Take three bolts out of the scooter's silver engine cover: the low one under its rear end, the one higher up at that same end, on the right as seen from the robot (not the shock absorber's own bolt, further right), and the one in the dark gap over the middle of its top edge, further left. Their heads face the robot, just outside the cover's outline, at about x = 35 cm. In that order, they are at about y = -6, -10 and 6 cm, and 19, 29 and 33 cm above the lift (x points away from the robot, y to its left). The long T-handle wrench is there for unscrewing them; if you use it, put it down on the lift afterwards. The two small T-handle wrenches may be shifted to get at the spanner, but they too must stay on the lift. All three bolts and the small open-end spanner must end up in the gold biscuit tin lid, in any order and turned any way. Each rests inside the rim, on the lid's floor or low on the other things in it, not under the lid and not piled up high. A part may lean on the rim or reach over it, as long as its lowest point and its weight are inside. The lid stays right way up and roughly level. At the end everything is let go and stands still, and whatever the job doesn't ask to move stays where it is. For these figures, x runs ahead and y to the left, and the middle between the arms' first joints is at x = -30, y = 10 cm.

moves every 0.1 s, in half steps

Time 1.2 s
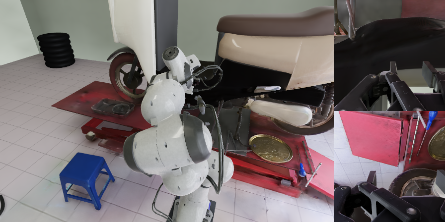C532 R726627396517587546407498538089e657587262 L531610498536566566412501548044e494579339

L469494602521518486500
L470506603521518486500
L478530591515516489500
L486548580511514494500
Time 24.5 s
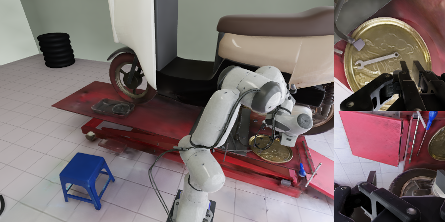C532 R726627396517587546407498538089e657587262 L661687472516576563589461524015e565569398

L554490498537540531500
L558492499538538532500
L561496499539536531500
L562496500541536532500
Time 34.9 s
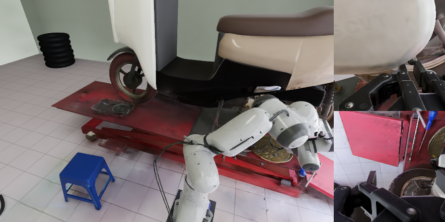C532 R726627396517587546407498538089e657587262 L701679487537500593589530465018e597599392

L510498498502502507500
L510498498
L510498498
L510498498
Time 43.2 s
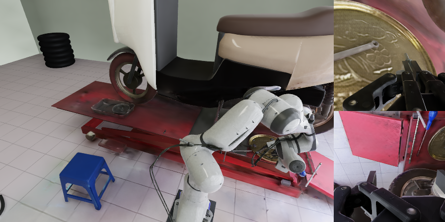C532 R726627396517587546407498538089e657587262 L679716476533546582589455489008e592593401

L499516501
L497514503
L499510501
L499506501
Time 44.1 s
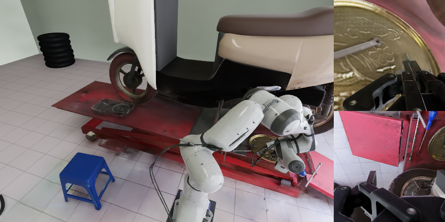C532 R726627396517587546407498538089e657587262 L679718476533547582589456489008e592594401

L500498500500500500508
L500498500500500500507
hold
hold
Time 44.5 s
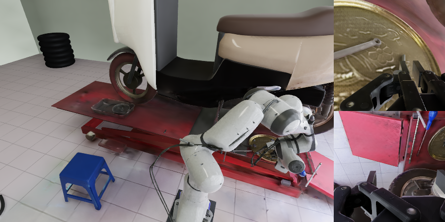C532 R726627396517587546407498538089e657587262 L679718476533547582589456489015e592594401

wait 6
L489456485510504504500
L482412470522508509500
L472370463530510511500
L460338461537510513500
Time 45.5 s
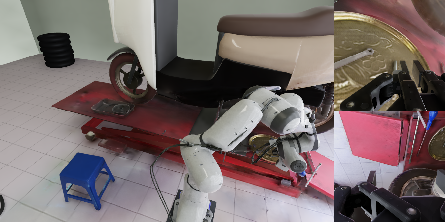C532 R726627396517587546407498538089e657587262 L679709474535543584590461482015e589590398

L449326467540510512500
L442324477539508514500
L439328490539506514500
L441330500539506514500
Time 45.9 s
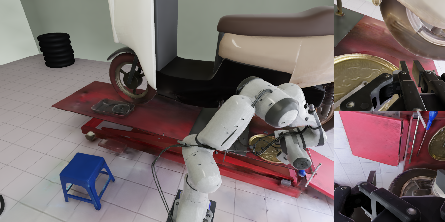C532 R726627396517587546407498538089e657587262 L676685472537530588592471472015e579578393

L445332509539506514500
L448334515537504515500
L454338526537504515500
L460342534537502515500
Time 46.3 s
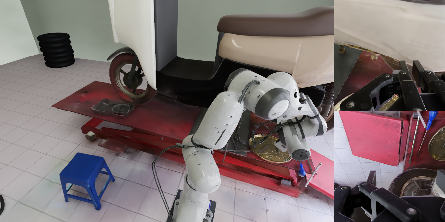C532 R726627396517587546407498538089e657587262 L672662477537517591592484465015e568570391

L475354553536502514500
L489366568536502514500
L492410550527500509500
L496446528517500505500
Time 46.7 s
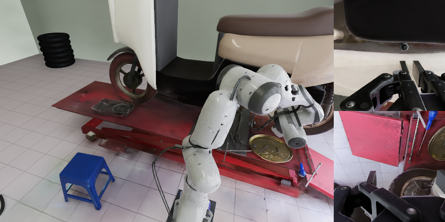C532 R726627396517587546407498538089e657587262 L670645487538507592593495463015e561566392

L500476506510500501500
L503488494508500500500
L503488494507500498500
L501488493507500498500
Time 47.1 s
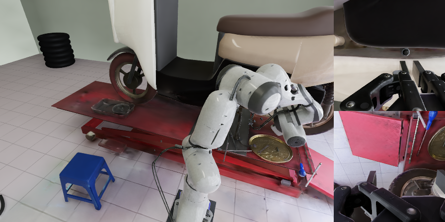C532 R726627396517587546407498538089e657587262 L670644488538506592593497462015e561566392

L501490493
L501494493
L500498494
L497502497
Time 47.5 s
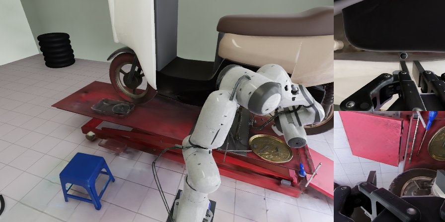C532 R726627396517587546407498538089e657587262 L671642487538503592592497462015e561566391

L496504499
L497504500
hold
hold
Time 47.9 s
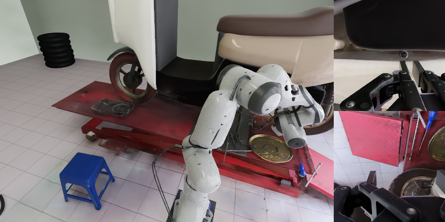C532 R726627396517587546407498538089e657587262 L670643487538503593593497462015e561566392

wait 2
L506500517
L511502529
L514502538
L519502545
L523504543
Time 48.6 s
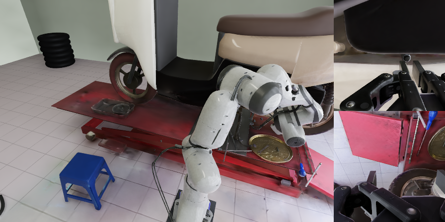C532 R726627396517587546407498538089e657587262 L671642490537502593593498463015e562567392

L524506539
L524510536
L524510533494502500500
L523510534494502503500
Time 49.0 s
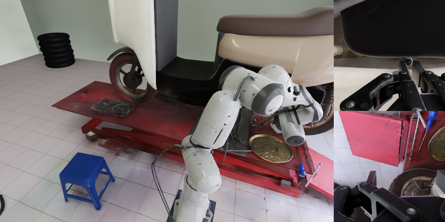C532 R726627396517587546407498538089e657587262 L672642493537501593593498463015e564568393

L523508534495502506500
L520508529495502506500
L517508523496502504500
L515508519496502504500
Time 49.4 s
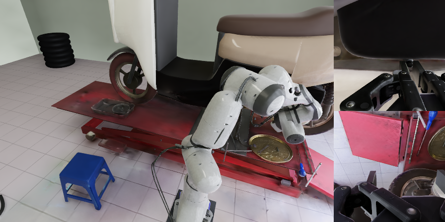C532 R726627396517587546407498538089e657587262 L673642495536501593593498464015e565569394

L513506515496504504500
L513506515496504504500
L512506514496502504500
L509504514
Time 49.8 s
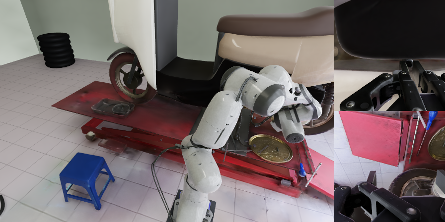C532 R726627396517587546407498538089e657587262 L674642496537502593593498463015e566569394

L509504508
L504502504
hold
hold
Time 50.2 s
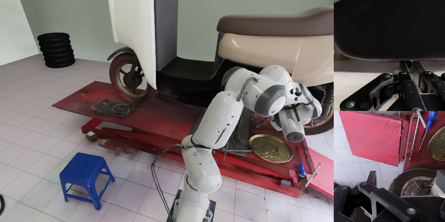C532 R726627396517587546407498538089e657587262 L675643497538503593593499462015e567570395

hold
L499500499494500486484
L499502499488498472484
L499502499488498475488
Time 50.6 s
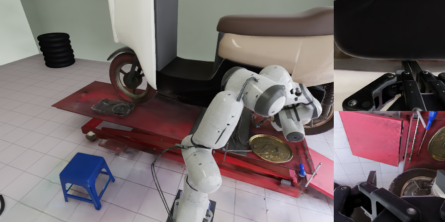C532 R726627396517587546407498538089e657587262 L675643497538503592592495462009e567570395

L499500499492498482491
L499500499495498487491
L499500499495498490491
L499500499495498490491
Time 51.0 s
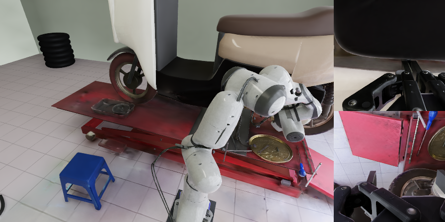C532 R726627396517587546407498538089e657587262 L675643497538503592592492462009e567570395

L499500499495498490491
L500500500503500508514
L499500501510500525500
L500500500512500528500
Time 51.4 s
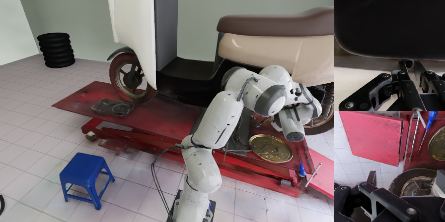C532 R726627396517587546407498538089e657587262 L675643497538504593593494462021e567570395

L500500500510500525494
L500500500508500518489
L500500500506500514493
L499502499498500493487
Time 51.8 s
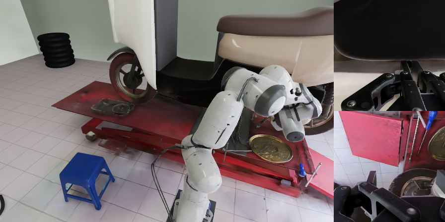C532 R726627396517587546407498538089e657587262 L675643497538504593593500462011e567570395

L499502499489498474487
L499502499490498475491
L500500500492500482491
L500500500495500487491
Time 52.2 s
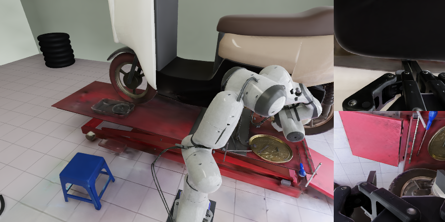C532 R726627396517587546407498538089e657587262 L675643497538504593592491463009e567570395

L500500500497500492491
L500500500505500510514
L500500500511500526500
L500500500512500528500
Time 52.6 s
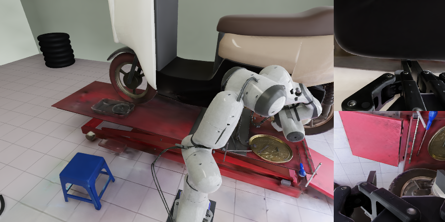C532 R726627396517587546407498538089e657587262 L675643497538504593593495463016e567570395

L500500500511500524500
L500500500506500517491
L500500500506500514489
L497502500498500493480
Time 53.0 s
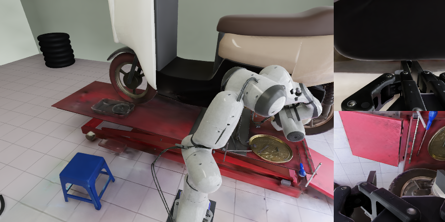C532 R726627396517587546407498538089e657587262 L675643497538504593593500462010e567570395

L497502500490500472488
L499502499490500472491
L499500499492500479491
L499500499495500487491
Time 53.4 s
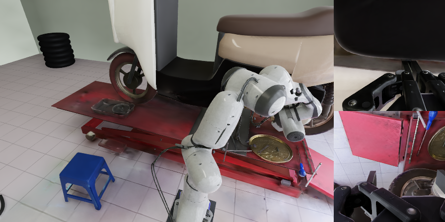C532 R726627396517587546407498538089e657587262 L675643497537504593592491463009e567570395

L499500499497500492491
L499500499503500508514
L500500500511502524500
L500500500511502526500
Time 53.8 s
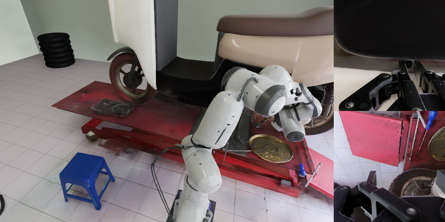C532 R726627396517587546407498538089e657587262 L675643497537504593593494463020e567570395

L500500500511502524494
L501500499508502518489
L499500499506500514492
L497500500498500493488
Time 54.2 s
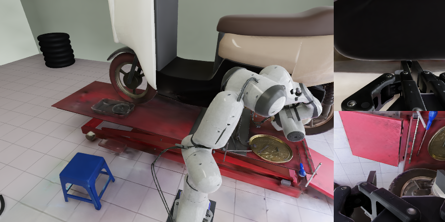C532 R726627396517587546407498538089e657587262 L675643497537504593593499463011e567570395

L497500500490500472488
L499500499492500473490
L499500499495500482491
L499500499498500490491
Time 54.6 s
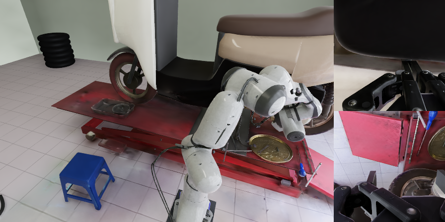C532 R726627396517587546407498538089e657587262 L675643497537504593592489463009e567570395

L499500499500500494491
L500500500506502511514
L500500500511502526500
L500500500514502529500
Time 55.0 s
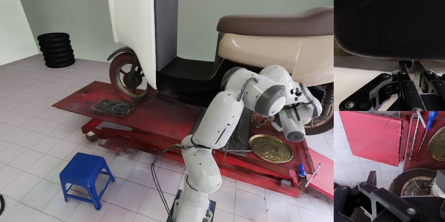C532 R726627396517587546407498538089e657587262 L675643498537504593593494463020e567570395

L500500500511502524494
L501500499509502519489
L500500500508502515493
L499500499500500494488
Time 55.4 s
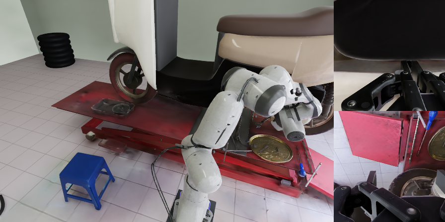C532 R726627396517587546407498538089e657587262 L675643498537504593593498463011e567570395

L499500499490500475488
L499500499492500476490
L499500499495500485491
L500500500498500493491
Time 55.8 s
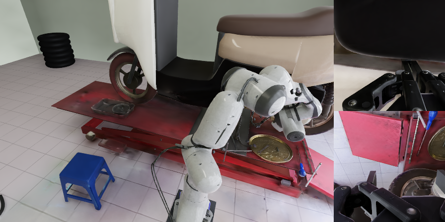C532 R726627396517587546407498538089e657587262 L675643497537504593592489463009e567570395

L500500500498500496491
L500500500506502511514
L500500500512502528500
L500500500513502531500
